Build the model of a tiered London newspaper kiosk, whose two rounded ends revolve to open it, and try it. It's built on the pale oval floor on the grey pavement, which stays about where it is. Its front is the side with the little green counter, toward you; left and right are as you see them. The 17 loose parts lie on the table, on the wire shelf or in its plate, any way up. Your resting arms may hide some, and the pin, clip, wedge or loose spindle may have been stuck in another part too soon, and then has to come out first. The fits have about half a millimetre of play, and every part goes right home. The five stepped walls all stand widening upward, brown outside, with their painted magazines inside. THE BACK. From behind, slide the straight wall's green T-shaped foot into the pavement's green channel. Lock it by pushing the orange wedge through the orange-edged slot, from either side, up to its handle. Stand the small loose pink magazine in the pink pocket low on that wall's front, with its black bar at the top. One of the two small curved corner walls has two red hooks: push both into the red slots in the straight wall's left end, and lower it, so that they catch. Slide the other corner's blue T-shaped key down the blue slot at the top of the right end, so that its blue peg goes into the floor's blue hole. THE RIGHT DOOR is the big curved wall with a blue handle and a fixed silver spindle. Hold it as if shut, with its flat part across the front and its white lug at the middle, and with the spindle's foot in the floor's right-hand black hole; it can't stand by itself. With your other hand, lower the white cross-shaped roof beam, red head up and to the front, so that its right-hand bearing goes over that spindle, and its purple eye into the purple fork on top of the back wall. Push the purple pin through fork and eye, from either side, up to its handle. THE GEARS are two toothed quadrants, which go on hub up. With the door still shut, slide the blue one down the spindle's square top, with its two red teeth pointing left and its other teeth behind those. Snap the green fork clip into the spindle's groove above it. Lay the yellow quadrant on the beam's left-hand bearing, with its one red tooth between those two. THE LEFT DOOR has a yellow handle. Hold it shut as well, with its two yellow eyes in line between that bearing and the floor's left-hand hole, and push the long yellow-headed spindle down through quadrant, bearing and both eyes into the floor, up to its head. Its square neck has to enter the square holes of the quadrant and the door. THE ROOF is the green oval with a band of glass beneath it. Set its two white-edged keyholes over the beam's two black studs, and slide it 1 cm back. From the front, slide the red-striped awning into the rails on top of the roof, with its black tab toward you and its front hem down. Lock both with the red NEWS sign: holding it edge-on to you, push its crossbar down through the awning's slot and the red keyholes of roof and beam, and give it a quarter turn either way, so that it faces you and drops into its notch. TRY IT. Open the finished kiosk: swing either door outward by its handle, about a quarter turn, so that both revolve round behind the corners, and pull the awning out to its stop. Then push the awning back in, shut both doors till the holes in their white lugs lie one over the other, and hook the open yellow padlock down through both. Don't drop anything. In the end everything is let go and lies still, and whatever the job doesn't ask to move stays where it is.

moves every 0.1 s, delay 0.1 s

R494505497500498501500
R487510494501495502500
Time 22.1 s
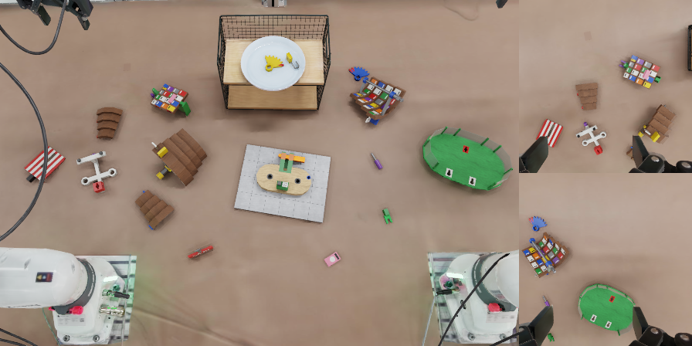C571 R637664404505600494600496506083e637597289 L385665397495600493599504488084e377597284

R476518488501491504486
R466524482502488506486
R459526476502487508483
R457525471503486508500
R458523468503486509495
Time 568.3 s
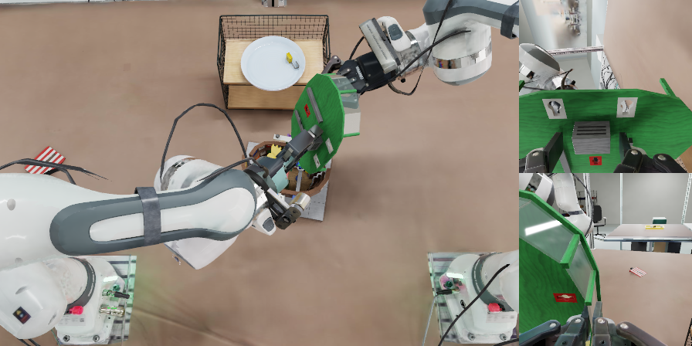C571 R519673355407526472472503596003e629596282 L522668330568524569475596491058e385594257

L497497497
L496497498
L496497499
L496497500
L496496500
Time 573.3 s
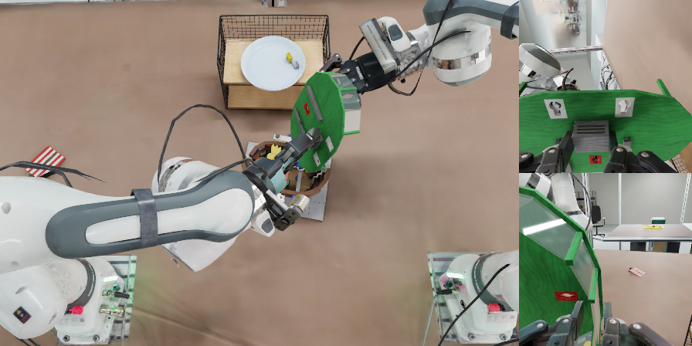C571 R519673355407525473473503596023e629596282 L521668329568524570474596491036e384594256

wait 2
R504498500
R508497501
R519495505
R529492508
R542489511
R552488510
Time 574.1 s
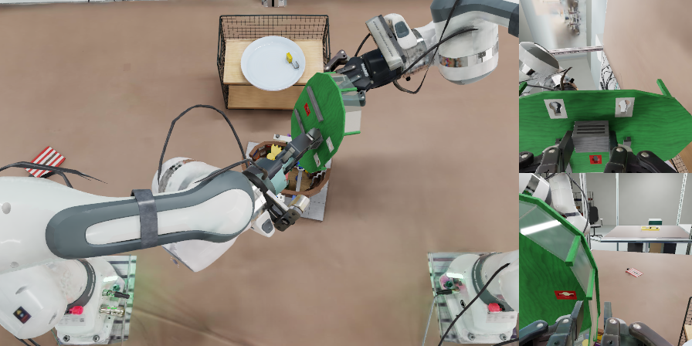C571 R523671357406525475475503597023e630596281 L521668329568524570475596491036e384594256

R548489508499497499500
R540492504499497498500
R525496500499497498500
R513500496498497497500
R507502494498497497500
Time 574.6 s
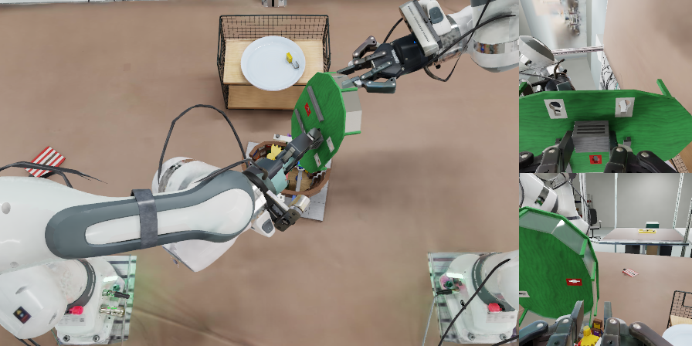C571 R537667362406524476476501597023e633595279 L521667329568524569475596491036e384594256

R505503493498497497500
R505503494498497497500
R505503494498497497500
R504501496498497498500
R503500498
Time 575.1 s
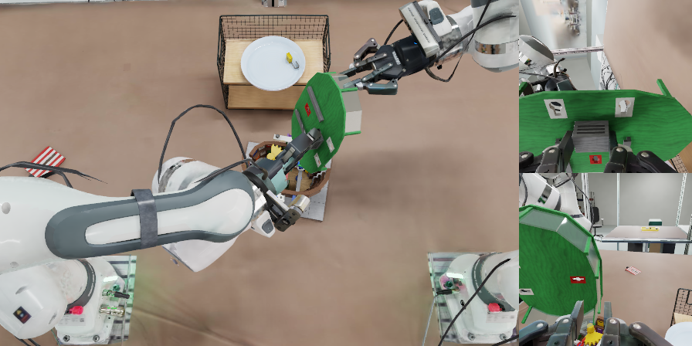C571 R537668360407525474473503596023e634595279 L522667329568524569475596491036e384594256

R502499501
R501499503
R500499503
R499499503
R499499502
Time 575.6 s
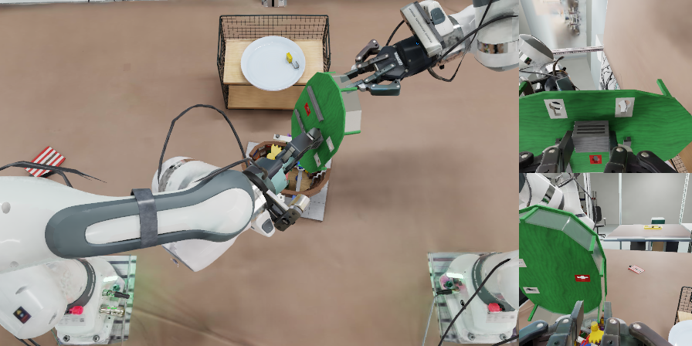C571 R538668360407526473473504596023e634595279 L521668329568524569475596491036e384594256

R499500502
R499501502
R499501501
R499502501
R499502501
R499502501
R499502501
R499502501
R499502501
R499502501
R499502501
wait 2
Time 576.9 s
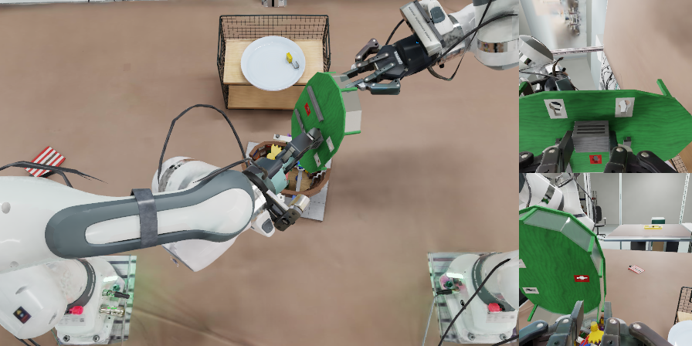C571 R538668360407526472473504596023e634595279 L521667329568524569475596491036e384594256

hold
hold
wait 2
R507510497502500498500 L500500500495499499490
R515520494503499495500 L500499500490498498490
R529537489505498491500 L499498501487497498490
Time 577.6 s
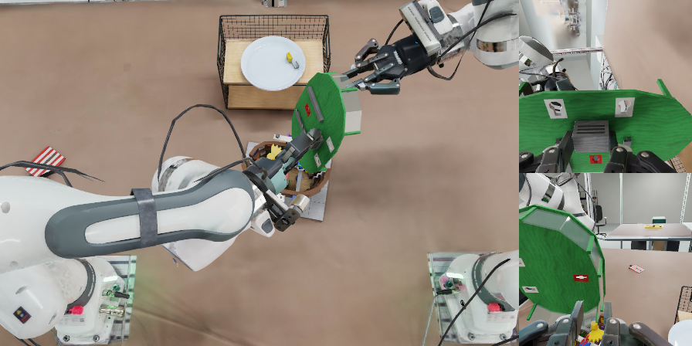C571 R539669360408527472472504596023e634595280 L522668328568525569475596489036e384594256

R540551486507498488500 L498496503485496498490
R547559483509498487500 L498496504481494498490
R550562481509498486500 L497496505477493498490
R543551482508499489500 L497496506475493498490
R534539483507499491500 L498495508474493498490
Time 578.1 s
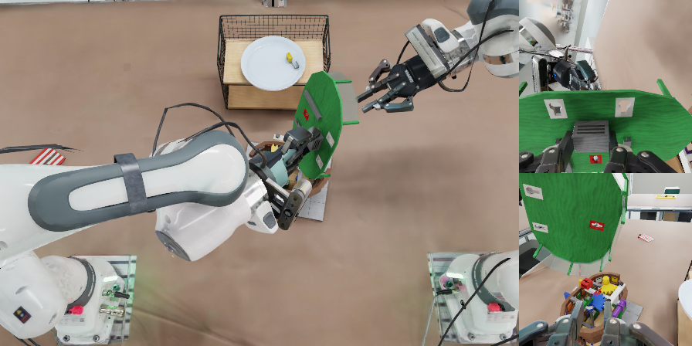C571 R554690356416545469467502594023e634595280 L521666328566540563482591462036e382594257

R522521487506500495500 L497496509472492498490
R513509490505501497500 L497497508475492499490
R508502492504501499500 L496500508479493499490
R507499492504501500500 L494504505479492500490
R507499492504501500500 L493509501481493501490
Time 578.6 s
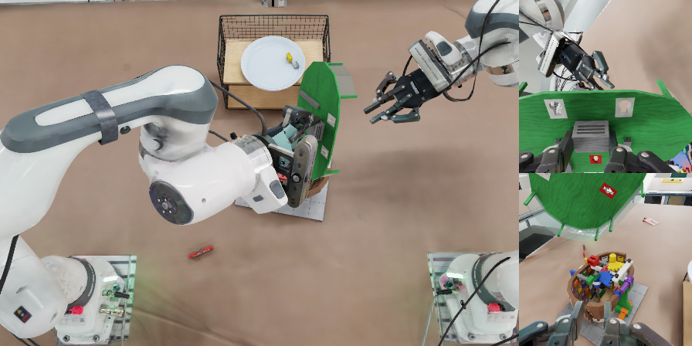C571 R558695355419549469466502594023e635595280 L521661331563554555491576436036e381594258

R507499492504501500500 L492509500477492502490
R506498492503501500500 L491512499481493503490
R504497494 L490511501473489504490
R502497496 L489510502464484505490
L489508503457479507490
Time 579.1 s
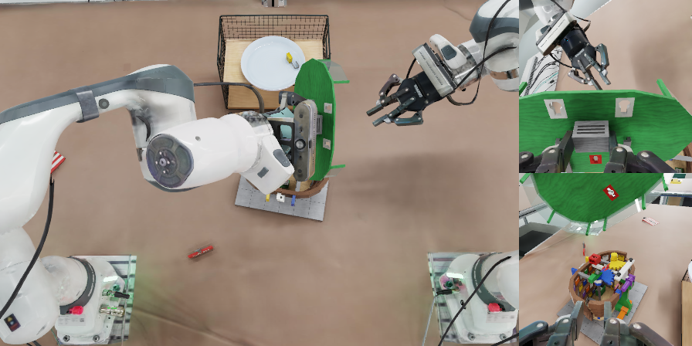C571 R560695353418550471466499594023e636594277 L520660332559567545502555416036e379593260

L492506503454477509490
R499502502 L497507501454475511490
R499502502 L503511501454473512490
R499502502 L509519502456470515490
R499502502 L514525503457468517490
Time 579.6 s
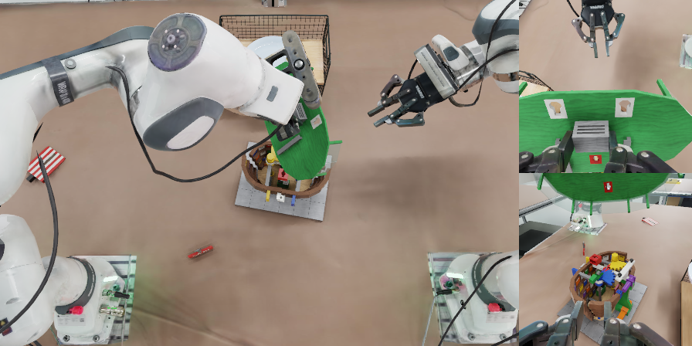C571 R560695353418550472467498594023e636594275 L511657336539590516537500407036e383594266

R499502502 L515533504458467521490
R499502502 L516537504459466523490
R499502502 L515548503462466525490
R499502502 L516556502465467527490
R499502502 L515567499469470527490
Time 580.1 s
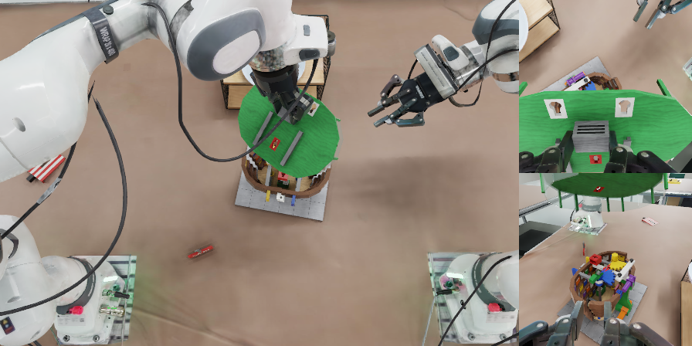C571 R560695353418550472467498594023e636594275 L509667339513598486579481442036e402601279

R499502502 L515574497471472526490
R499501503 L514575495474476523490
R499499503 L512572493477479521490
R499498503 L510562492481485516490
R499498503 L509553490484489511490
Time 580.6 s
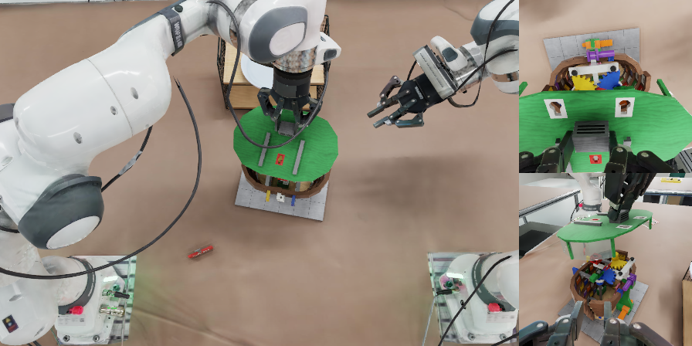C571 R560696353418550472467499594023e636594276 L510692342493593464597498476036e420615292

R499498502 L508542488486494507490
L507534486488497504490
L505525485489499502490
L505520484490499500490
L505515484490500499490
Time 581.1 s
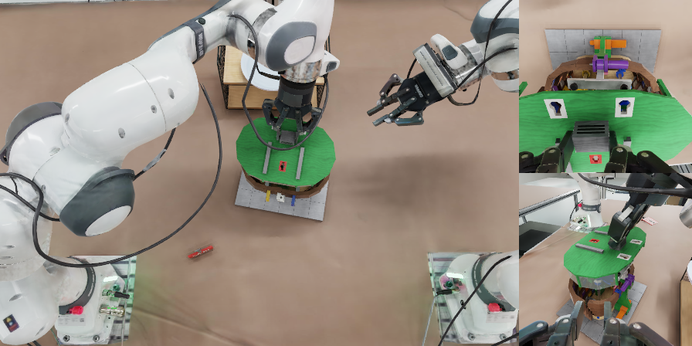C571 R560695353418551472467499594023e636594276 L510702342489591460598503481036e426623297

L506513485490500499490
L505512485490500499490
L505512485490500499490
L505512485491500499490
L506512485491500499490
L504511486492500500490
L503508490494501500490
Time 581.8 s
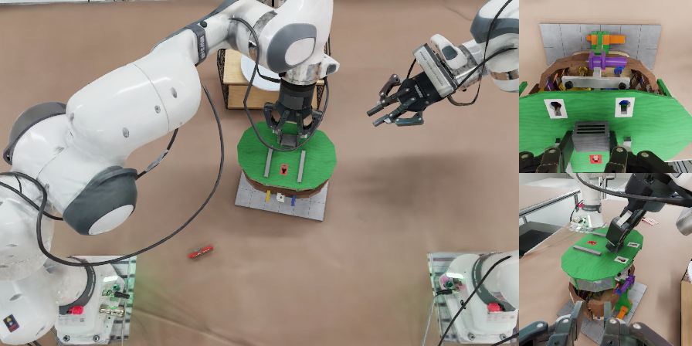C571 R560695353418550471466499594023e636594277 L511704340490589456598502482036e426624297

L502503495496501499490
L502498499
L500496501
L499496501
L499498500
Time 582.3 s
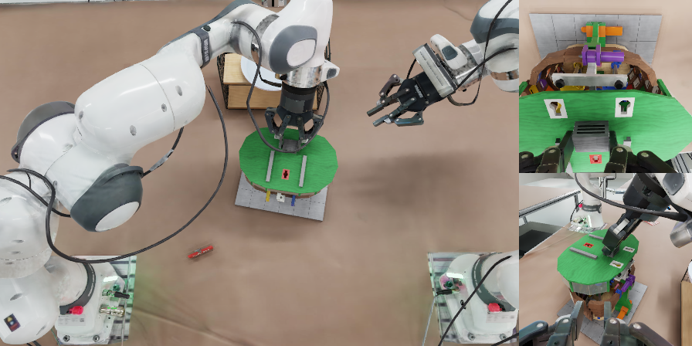C571 R560695353418550471466499594023e636594277 L512706339491587452598501482036e427626299

hold
L499500498
L499500499
L498500499
L498500499
L498500499
L498500499
L498500499
L498500499
L498500499
L498500499
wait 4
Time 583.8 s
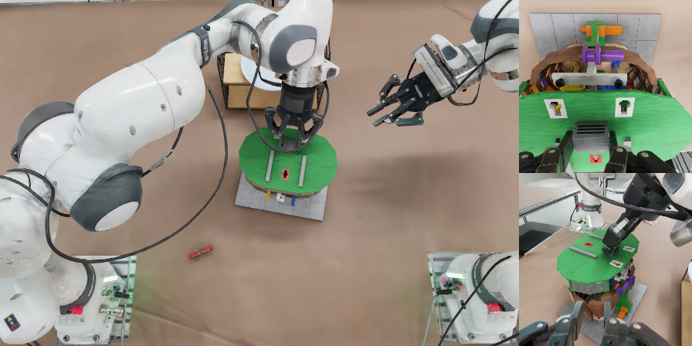C571 R560695353418550471466499594023e636594277 L512706338490587452598501482036e427626299

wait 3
L501502501
L501502501
L501504502
L501506503
L500510503500502500490
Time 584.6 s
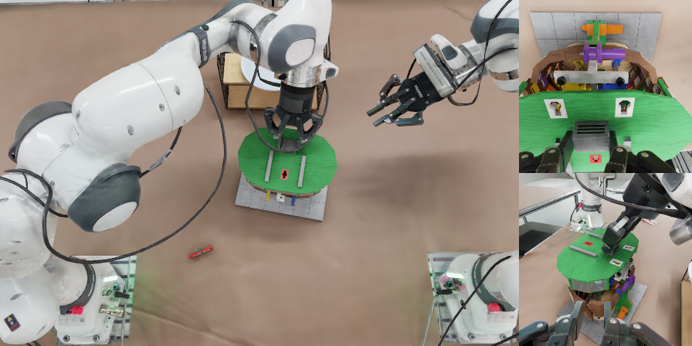C571 R560695353418550471466499594023e636594277 L511706338491587452598501482036e427625298

L500513504
L500515505500503500490
L501517507
L501516507
L502515507
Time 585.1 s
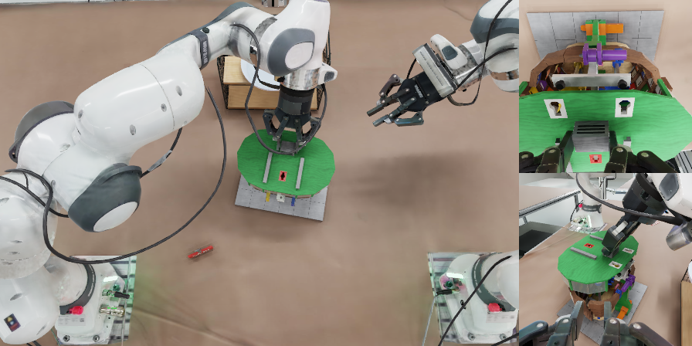C571 R560695353418550471466499594023e636594277 L510708338490587451598500479036e427625299

L502513507
L502511507
L502509506
L502507506
L502507506
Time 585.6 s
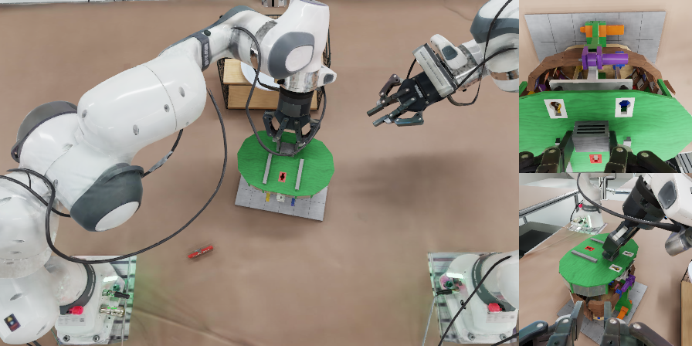C571 R560695353418550471466499594023e636594277 L510711338490587451598500479036e427626299

L502506506
L502506506
L502506506
L502505506
L502502505
L502500505
L501498503
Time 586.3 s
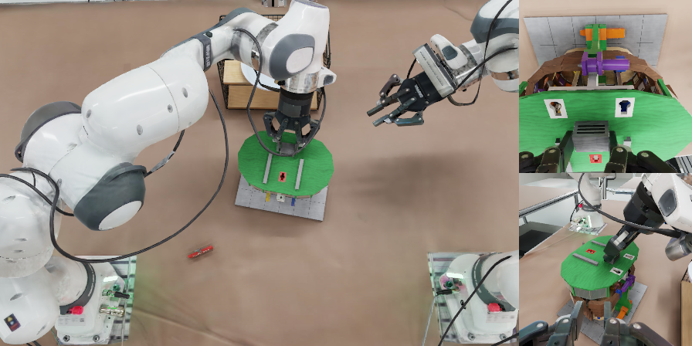C571 R560695353418550471466499594023e636594277 L511713339490587452598500479036e428627299

hold
hold
L499499498
L499499497
L498499497
L499499498
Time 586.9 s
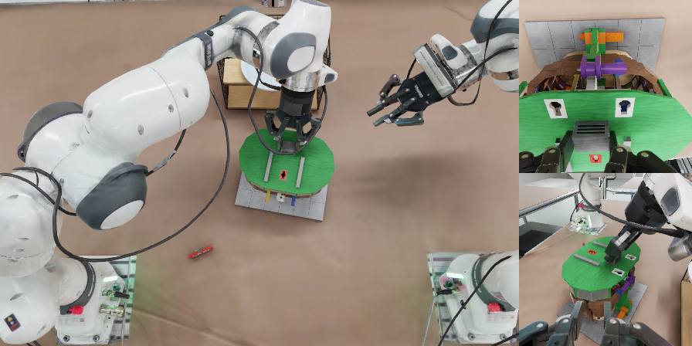C571 R560695353418550471466499594023e636594277 L511712340489587452598500478036e428628300

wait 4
L500501500
hold
L500502500
L500503500
L500504500499499500490
L500505500
L500504500
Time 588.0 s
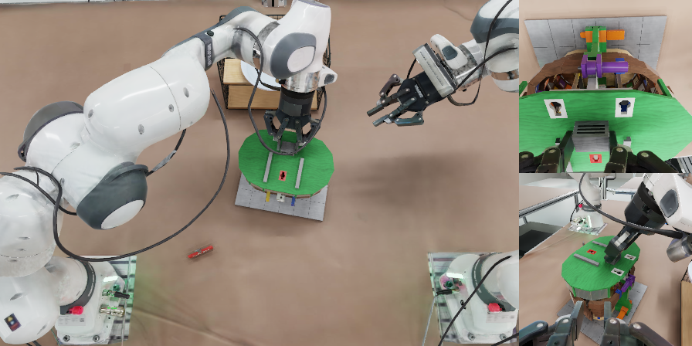C571 R560695353418550471466499594023e636594277 L511713340489587452598500478036e428628300

L501504499
L501503499
L501502499
L501502500
hold
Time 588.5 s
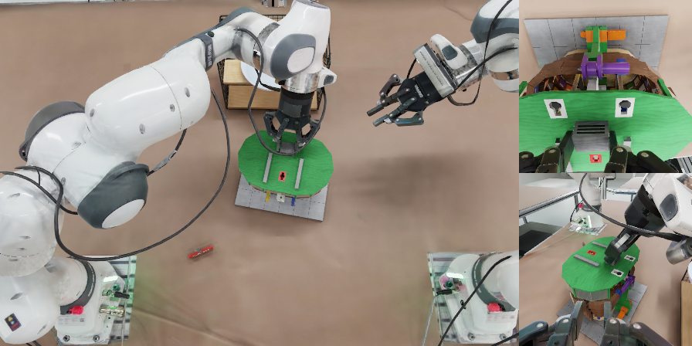C571 R560695353418550471466499594023e636594277 L511714340489587451598501478036e428628300

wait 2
L501503500
L502506500
L502508500
L502510500
L502510500
L501511499500499498490
L501511499
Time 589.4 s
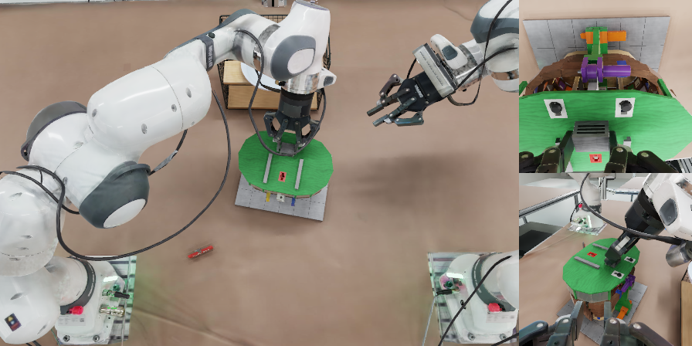C571 R560695353418550471466499594023e636594277 L511715340489587451598501479036e429629301

L501511499
L501511499
L501511499
L501511499
L501511499
L500500500500500500490
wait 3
L501500503
L501500505
L502500508
L503501510
L505505511
L507507511
L508509513
L509511514
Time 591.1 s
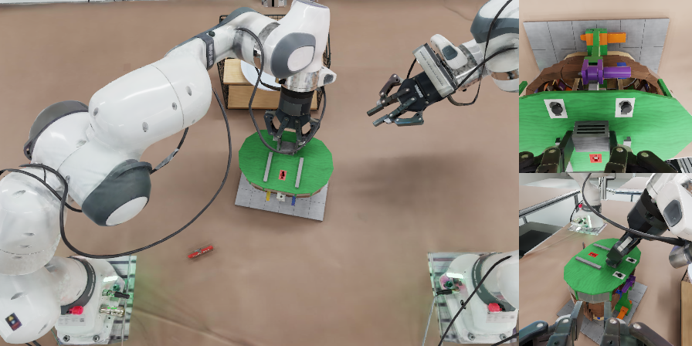C571 R560695353418550471466499594023e636594277 L511715341489586451598500479036e429630302

L508511513
L506511510
L506511508
L506511507
L506511507
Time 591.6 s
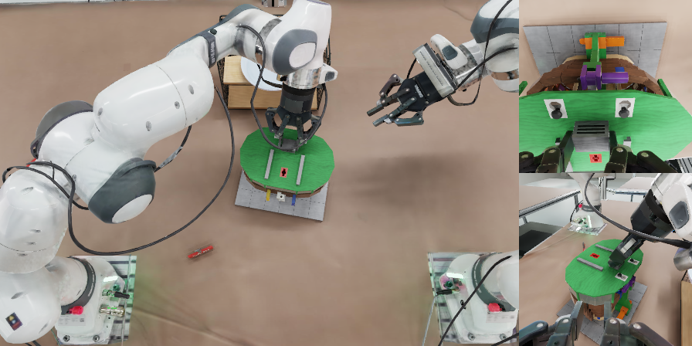C571 R560695353418550471466499594023e636594277 L512715343489586451598500478036e430632303

L506511507
L506511507
L506512507
L505510504501500500514
L504509502501500500506
L504509500501500500506
L504508500501500500518
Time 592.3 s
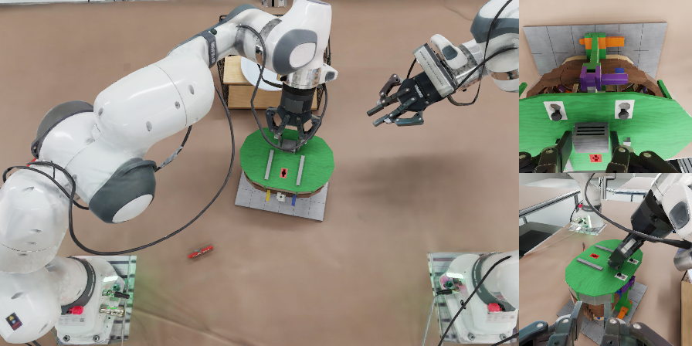C571 R560695353418550471466499594023e636594277 L512715343489586451598500479043e430633303

L503505499501500500513
L502502499501500500516
L502501498
L502501498
L501501498
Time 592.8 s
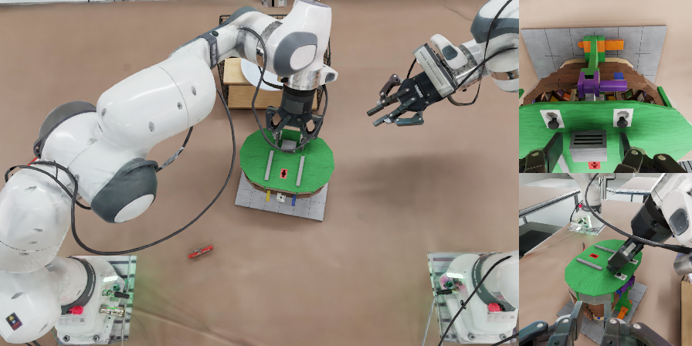C571 R560695353418550471466499594023e636594277 L513717343489586451598500479058e430633303

L501501498
hold
hold
hold
hold
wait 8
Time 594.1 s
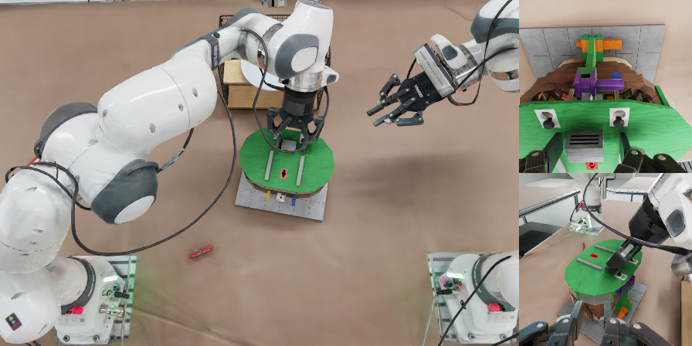C571 R560695353418550471466499594023e636594277 L513717342489587451598500479058e430633303

L499496500
L499493500
L500480506
L502467511
L499455517
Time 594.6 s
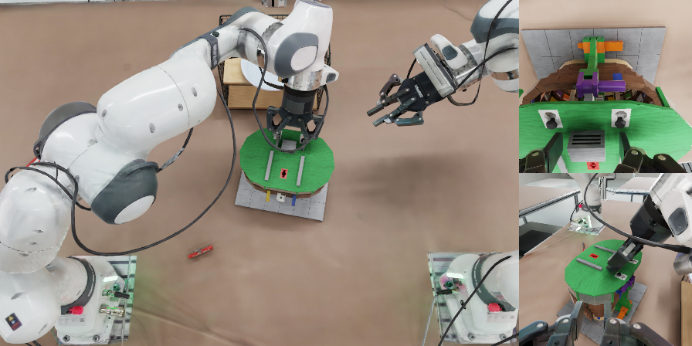C571 R560695353418550471466499594023e636594277 L513716343489587452598501479058e430633303

L495449523
L480466521499502500500
L466486516500503500500
L455503508499504500500
L448508499499506499500
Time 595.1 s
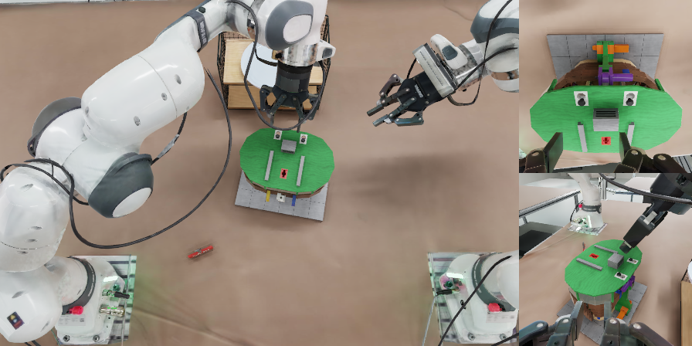C571 R560695353418550471466499594023e636594277 L508703350489588453598502480058e427631304

L444508494499506498492
L442506491500506497492
L441505489500506497491
L441505489500506497500
L442505489500506497500
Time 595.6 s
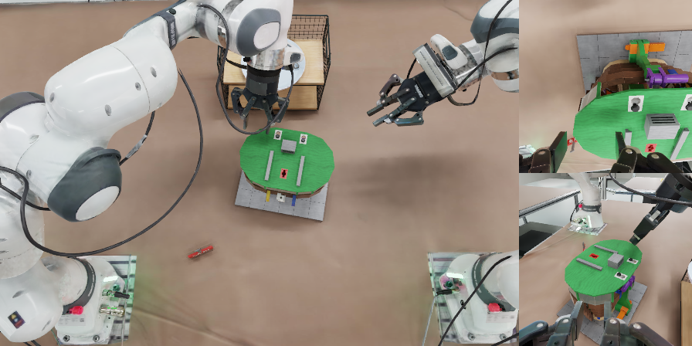C571 R560695353418550471466499594023e636594277 L487708351487588454597502476050e418618299

L443506490500506497500
L445507491500506497500
L446507492501506497500
L447507492501507497500
L448506493501507497500
